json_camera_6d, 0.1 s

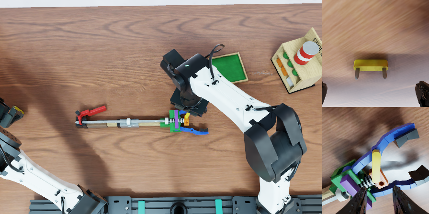R 90 8 852, 7 37 93, 89 40 -23, 26. L -518 5 928, 22 4 98, -83 -52 21, 87. Camera 905, -4 -33 -94
{"right": {"position": [0.090, 0.008, 0.852], "rotation": [0.455, -0.837, 0.303, 0.888, 0.401, -0.225], "gripper": 0.026}, "left": {"position": [-0.518, 0.005, 0.928], "rotation": [-0.520, 0.850, 0.080, -0.826, -0.525, 0.207], "gripper": 0.087}}

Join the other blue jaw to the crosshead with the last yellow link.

{"right": {"position": [0.088, 0.000, 0.835], "rotation": [0.462, -0.839, 0.289, 0.886, 0.424, -0.185], "gripper": 0.028}, "left": {"position": [-0.517, 0.007, 0.940], "rotation": [-0.519, 0.851, 0.081, -0.826, -0.524, 0.209], "gripper": 0.087}}
